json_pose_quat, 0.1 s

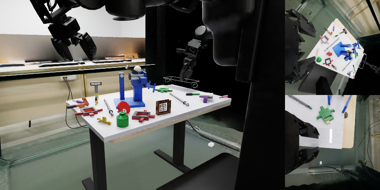R 507 -321 64, 25 6 -97, 11 -99 -4, 38. L 298 472 247, 24 -45 -86, -84 -54 4, 82. Camera -407 690 313, 79 -55 -26, -57 -82 0
{"right": {"position": [0.507, -0.321, 0.064], "rotation": [0.026, -0.990, -0.052, -0.129], "gripper": 0.038}, "left": {"position": [0.298, 0.472, 0.247], "rotation": [0.144, 0.848, -0.459, 0.221], "gripper": 0.082}}

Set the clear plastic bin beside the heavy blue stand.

{"right": {"position": [0.509, -0.321, 0.055], "rotation": [0.026, -0.990, -0.051, -0.128]}}
